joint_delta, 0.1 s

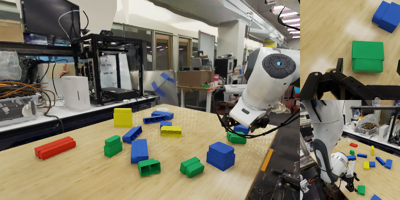R joints -35 32 22 -147 -137 135 -18, 416 -136 61, 43 -49 -75, -74 -68 2, 87. Camera 132 517 324, 78 -58 -21, -60 -80 -1

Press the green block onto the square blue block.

R496531492520475483523501
